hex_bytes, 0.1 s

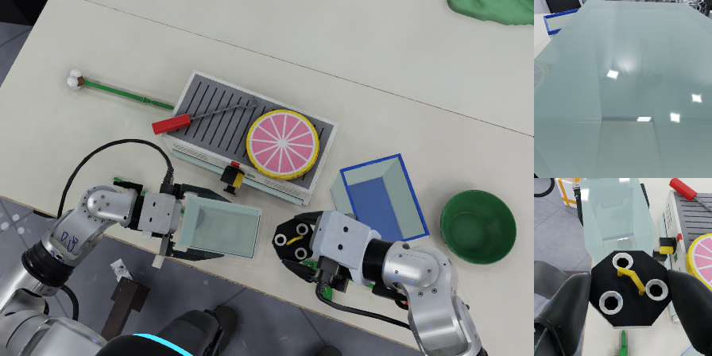R 36 638 91, -82 50 28, 32 1 95, 54. L -65 706 118, 96 21 -16, -18 11 -98, 68. Camera 827, 0 96 26, 100 0 0

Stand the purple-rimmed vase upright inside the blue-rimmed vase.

7537F486D769810868D6286C7C878683879D8A8A8D
